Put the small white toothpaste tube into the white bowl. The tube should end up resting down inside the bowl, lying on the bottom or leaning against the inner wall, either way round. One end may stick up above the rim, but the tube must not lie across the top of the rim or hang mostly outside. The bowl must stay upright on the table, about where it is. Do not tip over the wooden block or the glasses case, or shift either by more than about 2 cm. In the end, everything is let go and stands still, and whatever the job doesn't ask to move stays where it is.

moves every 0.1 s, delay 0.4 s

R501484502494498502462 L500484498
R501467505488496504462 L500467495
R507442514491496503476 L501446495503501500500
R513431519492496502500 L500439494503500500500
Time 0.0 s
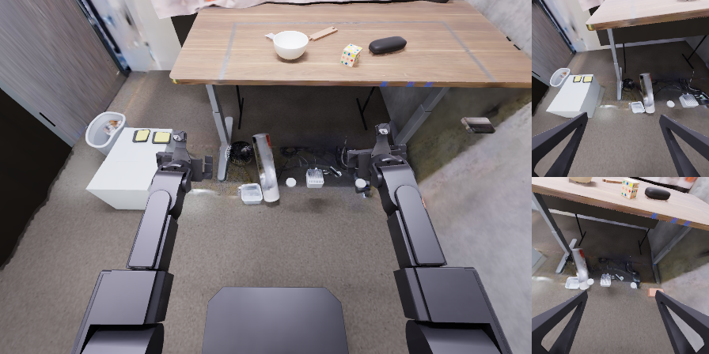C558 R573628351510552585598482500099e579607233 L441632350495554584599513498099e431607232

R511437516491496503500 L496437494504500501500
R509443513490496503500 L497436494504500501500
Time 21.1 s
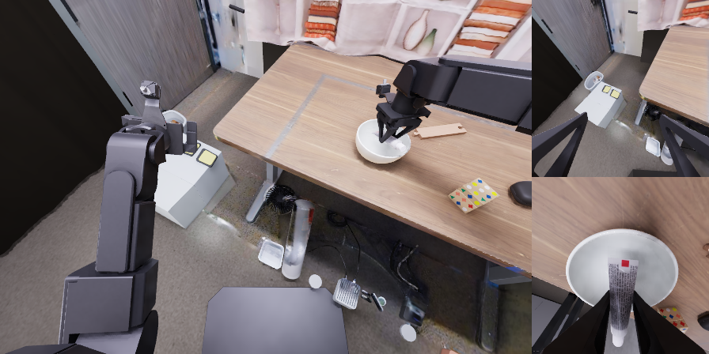C558 R580615347501599486598502519031e613533292 L441595345495554584599513498099e428606236

R492506499499499500513e493498506
R492507499e493498506
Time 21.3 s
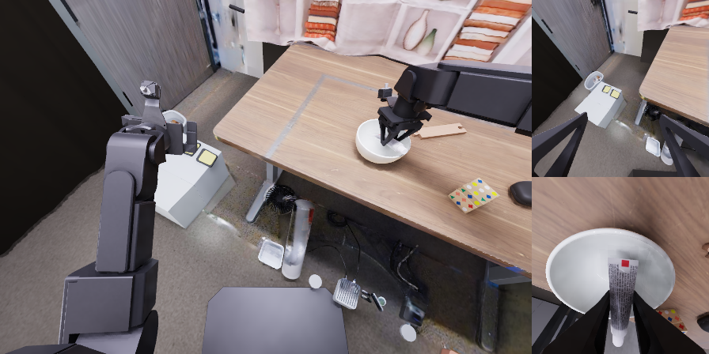C558 R582616348502599486598500518031e613533292 L441595345495554584599513498099e428606236

R493489500
R491471504
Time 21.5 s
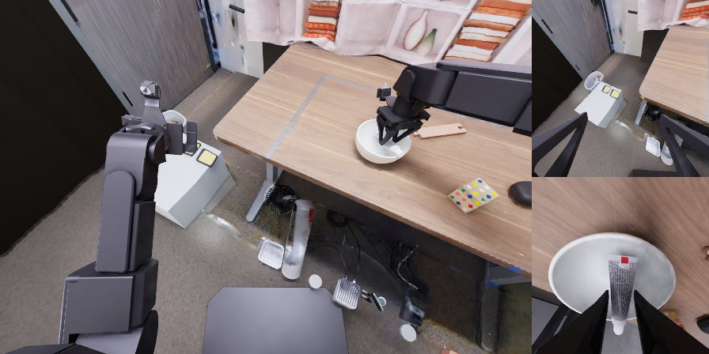C558 R582616348502599486598500519042e612533293 L441595345495554584599513498099e428606236

R491455502
R494449496
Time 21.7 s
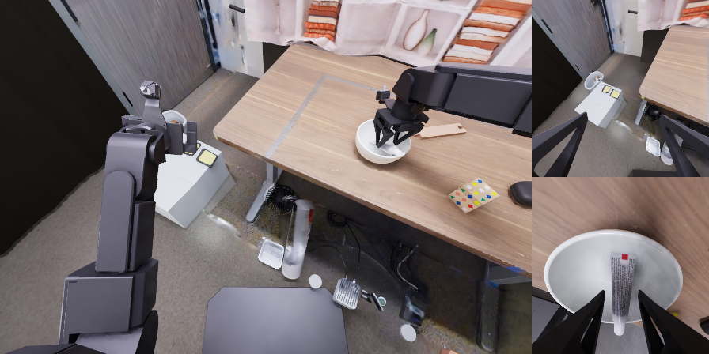C558 R582618347502599485598501518048e612533293 L441595345495554584599513498099e428606236

R500451488
R498455484e514464488
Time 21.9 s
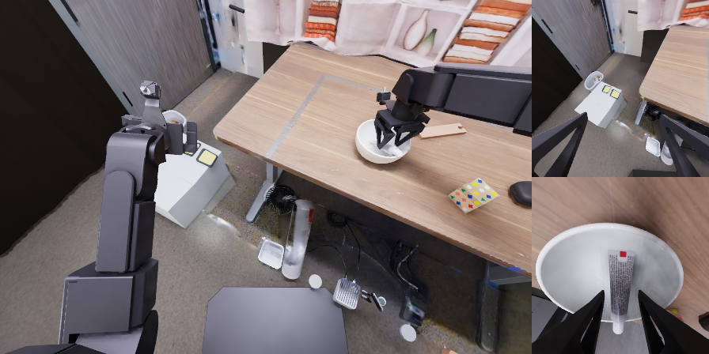C558 R582616347503599484598500518049e612531293 L441595345495554584599513498099e428606236

R495475487e507475493
R500492494
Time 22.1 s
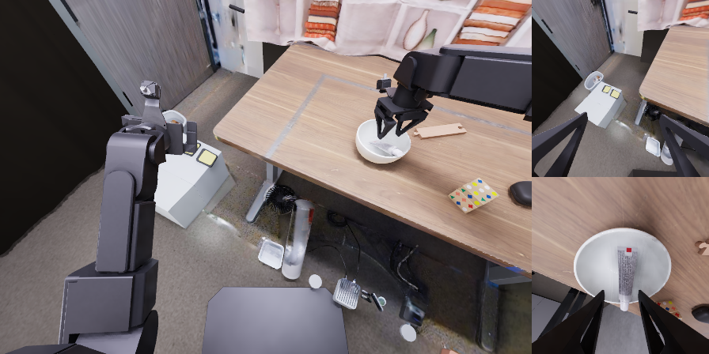C558 R579607347503599484598500519049e613526293 L441595345495554584599513498099e428606236

R501506494
R502508494
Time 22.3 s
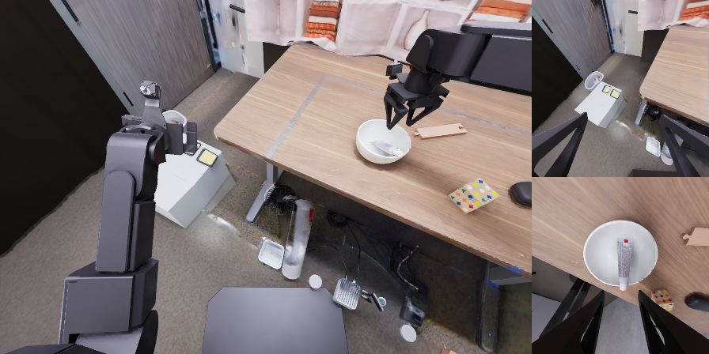C558 R579597345502599485598501518049e616520291 L441595345495554584599513498099e428606236

R502508495
R502508495
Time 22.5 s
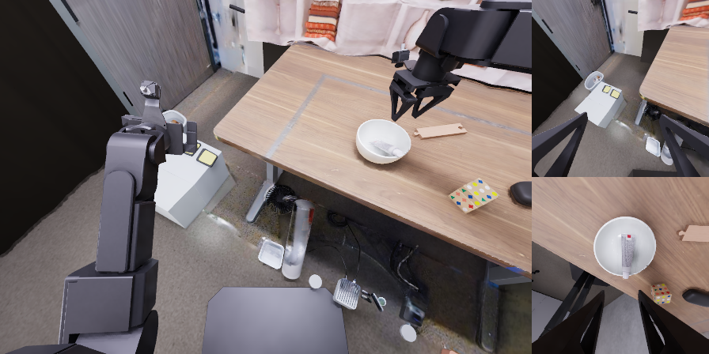C558 R578590345502599487598501520049e617515289 L441595345495554584599513498099e428606236

R502506496
R501502498
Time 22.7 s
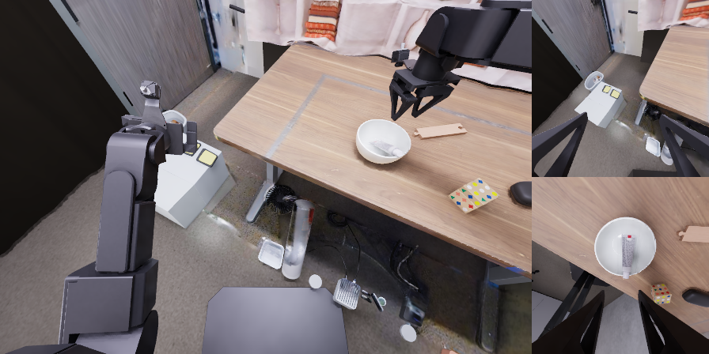C558 R578590345502599487598501520049e617515289 L441595345495554584599513498099e428606236

hold
hold
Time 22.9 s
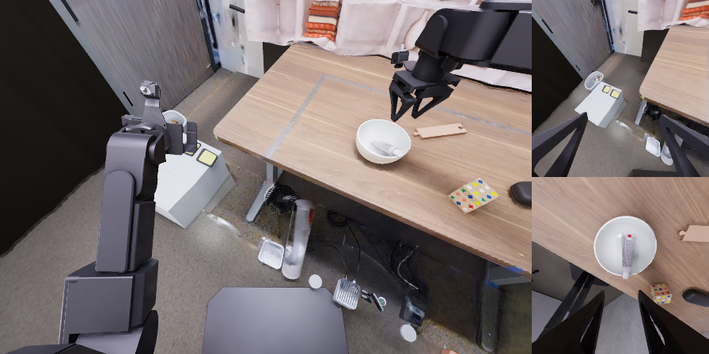C558 R578591344502599486598501520049e617515289 L441595345495554584599513498099e428606236

hold
hold
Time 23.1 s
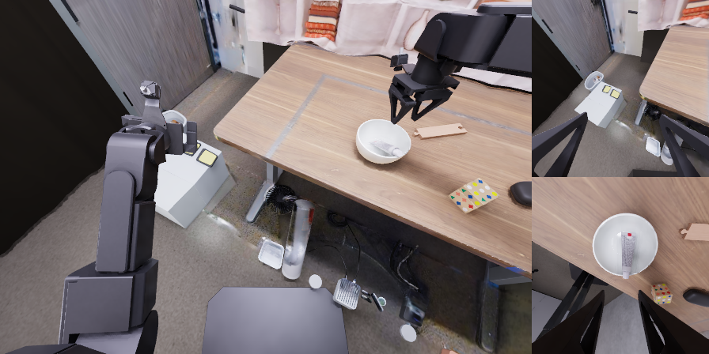C558 R578592343502599485598501520049e617516289 L441595345495554584599513498099e428606236

hold
hold
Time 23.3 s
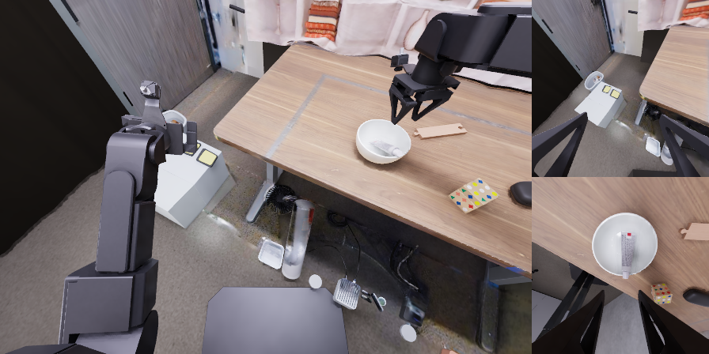C558 R579592343502599485598501520049e617516289 L441595345495554584599513498099e428606236

hold
hold
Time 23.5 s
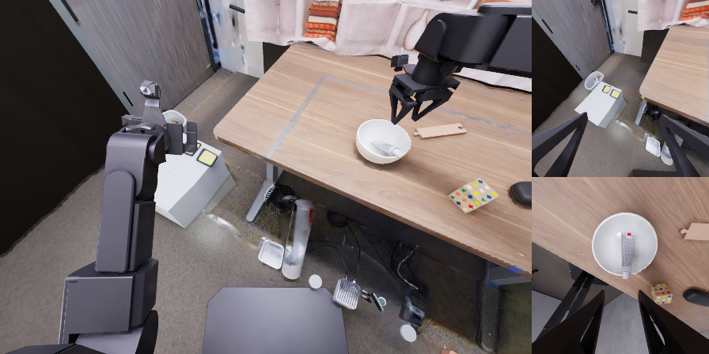C558 R579592343502599485598501520049e617516289 L441595345495554584599513498099e428606236

hold
hold
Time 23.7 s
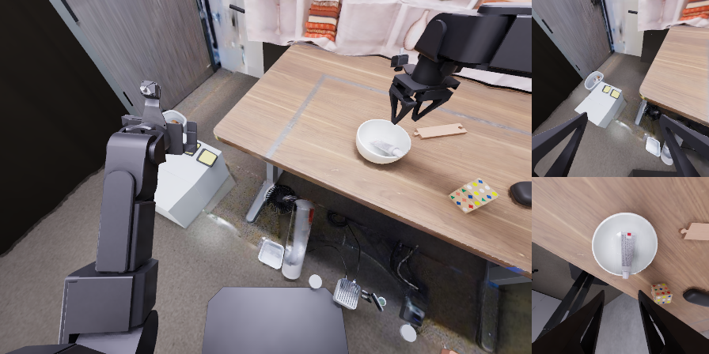C558 R579592343502599485598501520049e617516289 L441595345495554584599513498099e428606236

hold
hold
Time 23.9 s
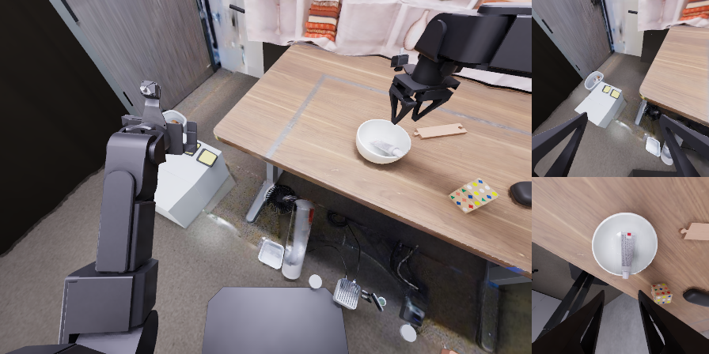C558 R579592343502599485598501520049e617516289 L441595345495554584599513498099e428606236

hold
hold
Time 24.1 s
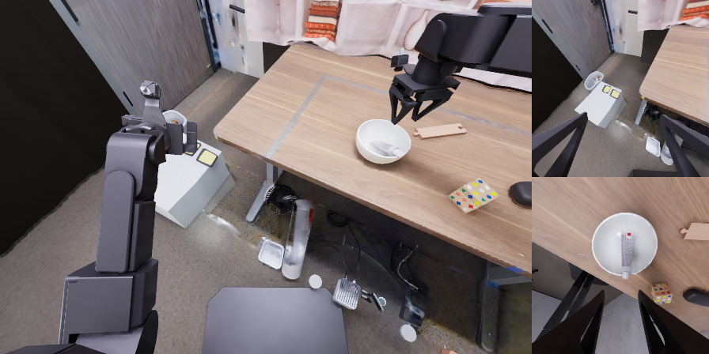C558 R579592343502599485598501520049e617516289 L441595345495554584599513498099e428606236

done
